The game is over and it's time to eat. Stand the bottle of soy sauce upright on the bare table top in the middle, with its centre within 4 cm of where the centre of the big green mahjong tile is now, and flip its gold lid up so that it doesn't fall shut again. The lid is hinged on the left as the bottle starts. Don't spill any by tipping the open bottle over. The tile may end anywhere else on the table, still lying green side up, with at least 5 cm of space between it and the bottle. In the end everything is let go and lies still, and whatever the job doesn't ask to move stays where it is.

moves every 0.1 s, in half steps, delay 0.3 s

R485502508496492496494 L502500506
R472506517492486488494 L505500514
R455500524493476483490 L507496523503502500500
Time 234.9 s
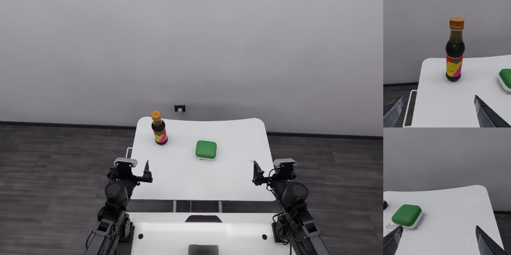C557 R575688332478524595596521517088 L448689333511526596599499489088

R444490531493470480493 L510490529506502500500
R434494537490464477490 L511490533507502499500
R428500542489460472493 L515488538509504498500
R424506544486456469490 L515488541509504498500
R421508543485454468493 L516486542510506499500
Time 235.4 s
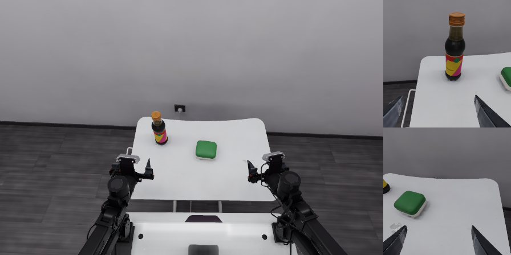C557 R568692336469539587595512529077 L449691336511529595599500489088

R420514542483454469489 L516486542510506499500
R421522538479454468492 L516482545510504499500
R424528535479454468490 L516484545510504499500
R424530532478454466493 L517488544507504499500
R426534531476454467492 L519492542507506499500
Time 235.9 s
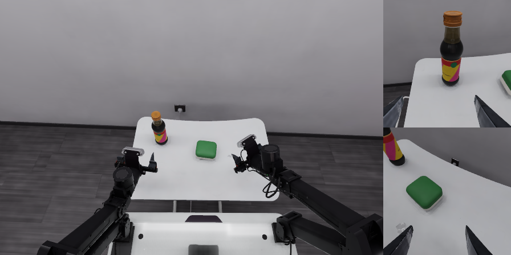C557 R550695347455560566581498558062 L452694345514530594599500486088

R427534530475452466495 L516494542507506499500
R432536526476454467500 L516496539507504499500
R436536522476454467500 L515496541507504499500
R444534518476458470500 L513496536506504500500
R448532514478462472500 L512498532506504500500
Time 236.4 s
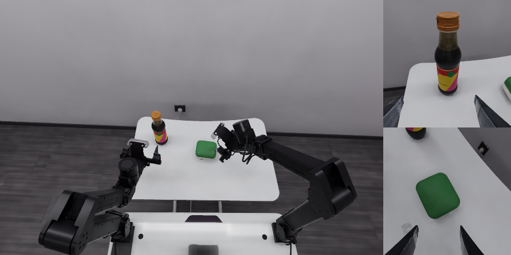C557 R533702357455582537555493583050 L455695354516529594599500483088

R457528509482468476500 L511498528
R464526508483470478500 L511500525
R473520505486476481500 L510498520503504500500
R479518503485478484500 L507498517
R490508495491486490500 L504496510
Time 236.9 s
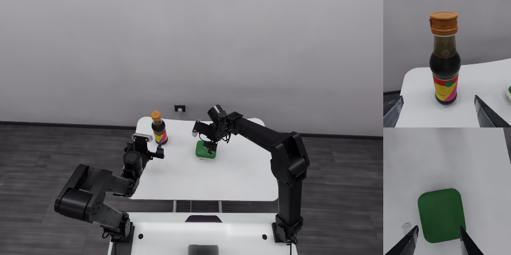C557 R519710365466593512528498596050 L458697362518528594598500481088

R501502489495494494500 L501496504
R503496489 L501494501
R500494494 L501494501
R500494494 L501494501
R502494493 L501496501
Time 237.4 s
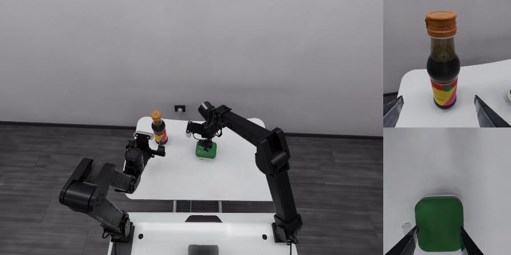C557 R516713367474596503518502598050 L459698364519528594598500480088

R500496494 L501496501
R500496497
R499496499
hold
hold
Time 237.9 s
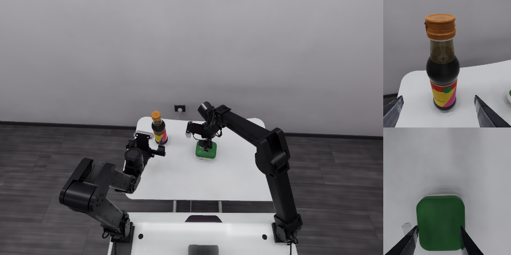C557 R516713366474597502517503598050 L459697364519527594598501480088

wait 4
R474508504
R447516507
R430544509499498499500
R433568506
R454584506
R469592504497502497500
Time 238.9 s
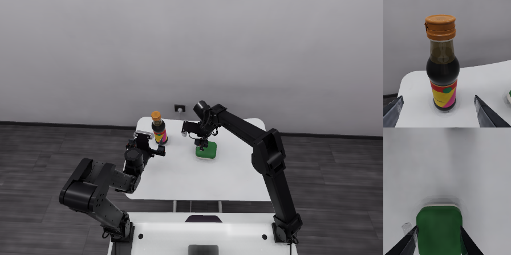C557 R511712367473596503516501599050 L459697364519527594598501480088

R484584506
R494574505
R523544501 L503516516
R549524494 L508532533
R576506492 L511542549
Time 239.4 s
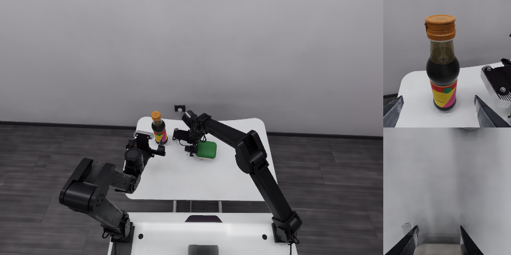C557 R500729367475597500514503599050 L459697364519527594598501480088

R590496495 L512540556
R598502490 L513538560
R601504488 L512536562
R599502485 L510528550
R599502485 L506522540
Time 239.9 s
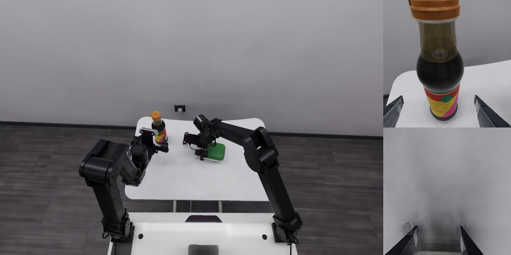C557 R515734365475597501516504599050 L461706374519528594598501480088

R593504484 L503510521503500500486
R586504485 L498504507501500499486
R569504487 L497502500501500499461
R556504491 L497500500500500500468
R522472494501496507500 L499502499500498500480
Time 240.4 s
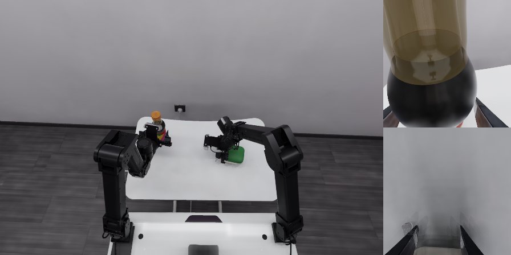C557 R538734361474597501516503599050 L463711384520527594598501479079

R497438497501498513500 L497502500500498500483
R496408496502498530500 L497502500500498500483
R512400492504500544500 L499502499500500500483
R526414490501500547500 L499482499
R525428489502498544500 L501464499
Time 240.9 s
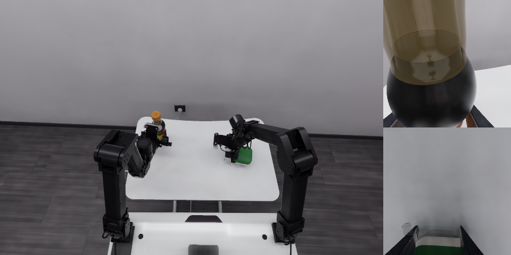C557 R545725360468595503515502599050 L464711384520527594598501479062

R511462488500496527500 L507452499
R499488490498498513500 L514438501507498499490
R495504491 L509440508511498498490
R496506493 L509442513517500495490
R496504496 L506442519522500494490
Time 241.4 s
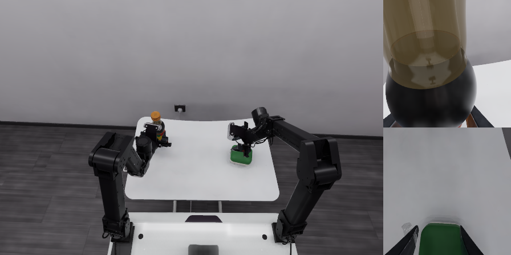C557 R550708360443582507516502599050 L463711381519534592598501480062

R497504497 L507440520522500494490
R499504496 L507440520522500494490
R500504497 L506442519522502494490
L504444520522500494490
L505450517519500494490
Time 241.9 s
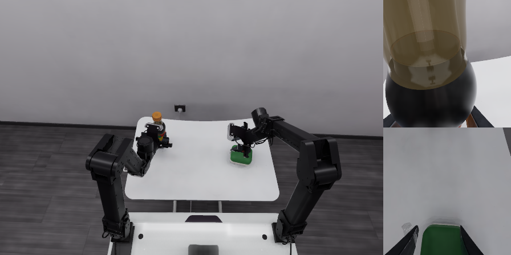C557 R549708360442581507515503599050 L464711380518537591598502480062

L505460514516500497490
L501478507509500498490
L500494503
hold
hold
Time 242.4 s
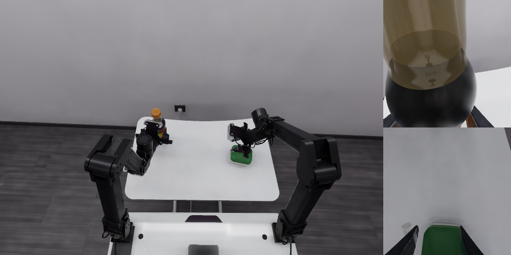C557 R549708359442581506515503599050 L464705383519529594598501480062

R500488500504504507489 L525500492500508500490
R501476499506508513489 L549498486500516500490
R500456500510514523483 L581496476499528501490
R498446504514516528489 L601496472499536501490
R494438502515520532483 L612498467497538500490
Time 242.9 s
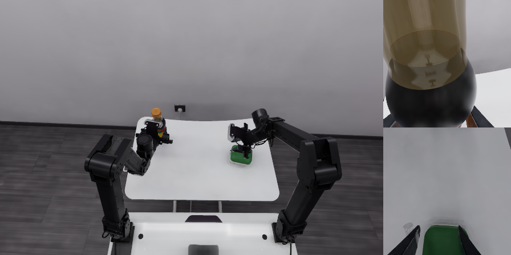C557 R550708359440580507516504599043 L466704382520528594598501479062

R491436502516522534488 L617500466496538501490
R486432502516522536484 L618504465497538503490
R483434502516522536490 L618508465497540503490
R476434503516522536486 L614512466497538503490
R471436504516524536490 L613520464496536504490
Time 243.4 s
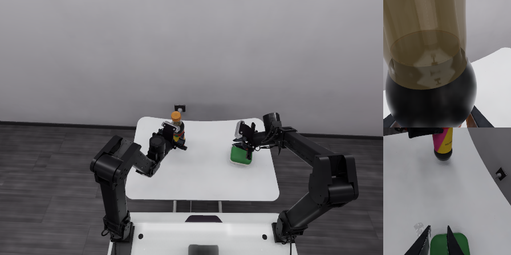C557 R549697357427564524530500595018 L490702376544528585589500454062

R464440502516522536500 L600526468496530504490
R461444505516522536500 L588530470496524504490
R463454506517522531500 L562534480497516503490
R468460509515522526500 L540538488497508503490
R474466510514520522500 L519536494
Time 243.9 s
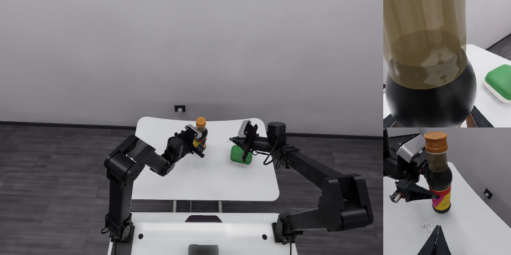C557 R542686355418539541545501589000 L516704369565529570573500432062

R480470510512518519500 L506526500
R491478511508512512500 L500516503
R499484511505508506500 L500514503
R502490509505506503500 L500514500
R502492509504506502500 L500514500
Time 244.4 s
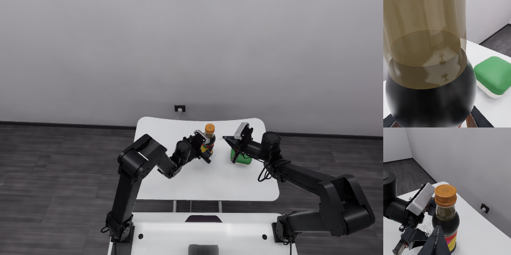C557 R535681355418522553555503584000 L523711366569531566569500428062

R504492507504504502500 L499516499497500503516
R504492507 L499516499497500503516
R502494506 L496518498496500504512
R501496504 L487564485482500516500
L484580482478500520500
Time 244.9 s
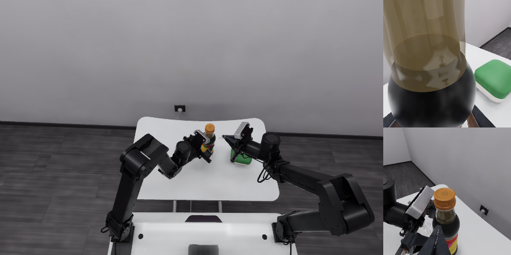C557 R535680356419520554556503583000 L524707368570524567569501428069

L484580482478500520500
L487570485479500519500
L489554488484500515500
L493534493490500509500
L496520496494500505500
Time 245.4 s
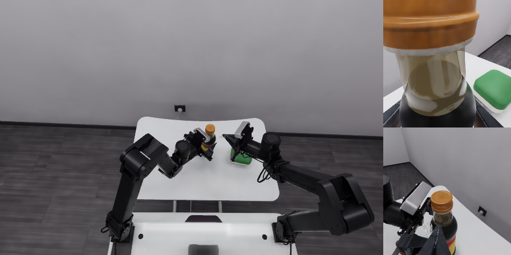C557 R535679356419519556557502582000 L525705368571520568569501428076

L497510497
L499506499
hold
hold
hold
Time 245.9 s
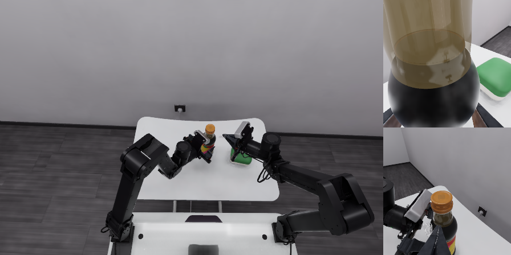C557 R535679356419519556557502582000 L523711367569529566569500428076

hold
R485508510
R470516521
R463518528
R464514529
R469506525
R475500520
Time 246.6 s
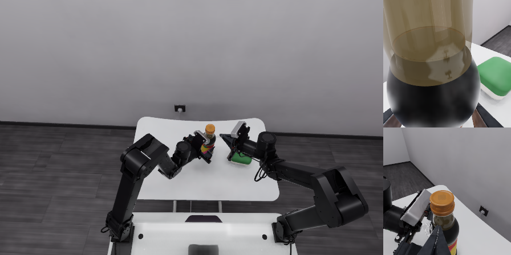C557 R531682358419520555557503582000 L523712367569529566569500428076

R485492513
R493488507
R497482503
R499476501
R499470501
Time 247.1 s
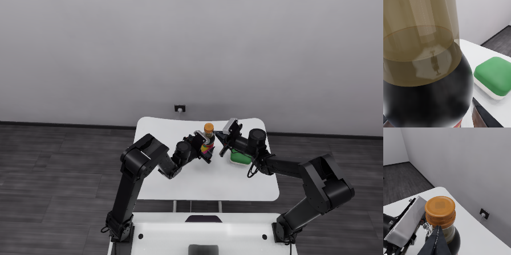C557 R526683363419519556557502582000 L523712367569529566569500428076

R497470503
R494472502
R493474504
R490476506
R488480508
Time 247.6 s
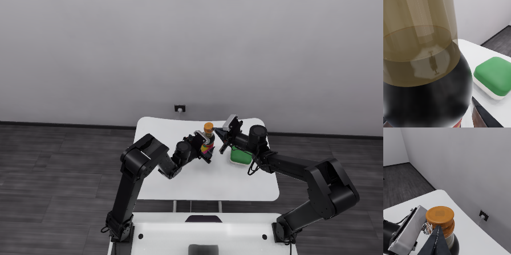C557 R525678364419519556557502582000 L523712367569529566569500428076

R479488513
R475496517
R472504520
R472508522
R476508518
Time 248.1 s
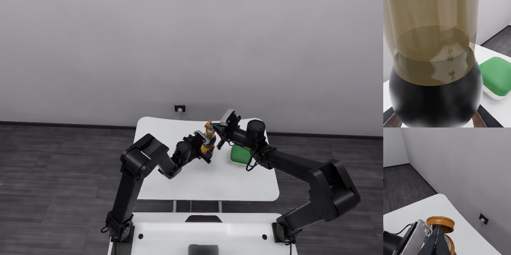C557 R522673366419519556557502582000 L523712367569529566569500428076

R482506513
R491500508
R497496505
R500494503
R500496503
